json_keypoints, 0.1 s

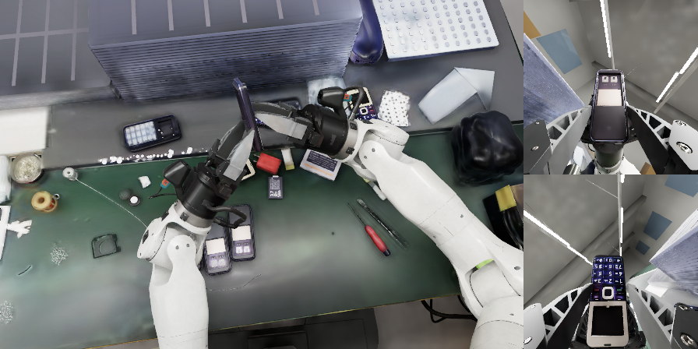R 471 -8 252, 26 87 41, 70 12 -71, 53. L 450 11 235, 59 -65 47, -70 -12 71, 53. Camera 167 32 870, 31 -5 -95, -16 -99 0
{"right": {"points": [439.8, -112.9, 203.0, 446.1, -12.5, 277.7, 496.8, -3.8, 226.5]}, "left": {"points": [379.1, 88.5, 177.7, 425.0, 6.2, 260.6, 475.8, 14.8, 208.7]}}

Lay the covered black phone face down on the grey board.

{"right": {"points": [439.7, -112.9, 202.7, 449.1, -11.9, 274.3, 493.6, -4.3, 229.4]}, "left": {"points": [379.0, 88.5, 177.5, 429.6, 7.0, 255.5, 471.0, 14.1, 213.3]}}
